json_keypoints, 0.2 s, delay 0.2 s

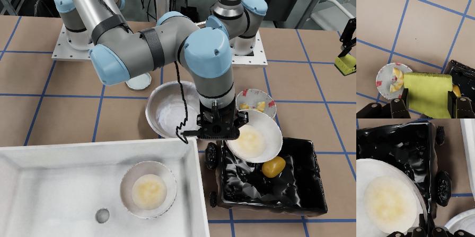R 586 184 237, 1 32 -95, -10 -94 -32, 6. L 435 507 366, 0 0 -100, 94 35 0, 47. Camera 870 18 798, -50 6 -86, 1 100 6
{"right": {"points": [584.2, 145.5, 350.3, 587.3, 196.3, 240.8, 584.7, 171.8, 232.5]}, "left": {"points": [435.4, 507.0, 486.3, 466.6, 518.2, 366.2, 403.9, 494.8, 366.4]}}

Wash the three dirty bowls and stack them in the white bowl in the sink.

{"right": {"points": [625.0, 225.3, 338.2, 626.6, 272.7, 227.6, 625.0, 253.7, 221.2]}, "left": {"points": [435.4, 507.1, 486.3, 447.9, 511.3, 366.2, 422.5, 501.8, 366.3]}}
